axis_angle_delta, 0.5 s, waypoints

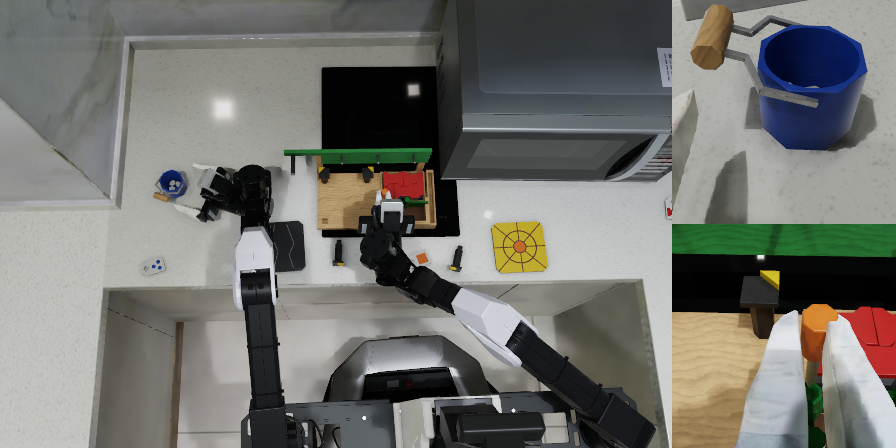R 483 107 102, 97 -2 -25, -2 -100 -3, 13. L 541 532 39, 38 91 -17, 92 -38 0, 94. Camera 59 219 1336, 28 -1 -96, -3 -100 0

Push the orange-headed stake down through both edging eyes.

right position: 0.0 -0.1 -2.0; rotation: -0.69 0.72 0.00 1.2; gripper: 0.0
left gripper: 9.5
